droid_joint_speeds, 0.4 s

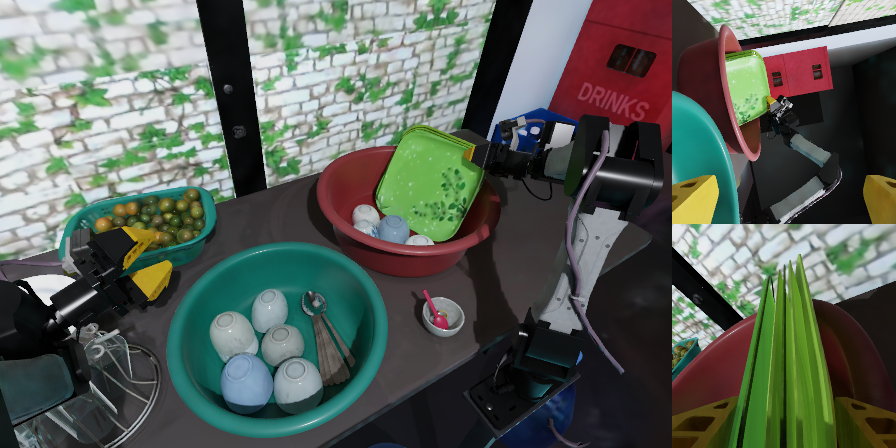R joints -48 114 72 11 -70 6, 427 -546 183, 89 42 -16, 26 -77 -58, 44. L joints 5 99 43 74 74 -99, 372 180 254, 34 -94 8, -16 2 99, 74. Camera -87 117 651, 65 -36 -67, -48 -88 0

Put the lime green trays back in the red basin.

[-0.01, 0.01, 0.02, -0.03, -0.01, -0.02, 1.00, 0.00, 0.00, 0.00, 0.00, 0.00, 0.00, 0.20]
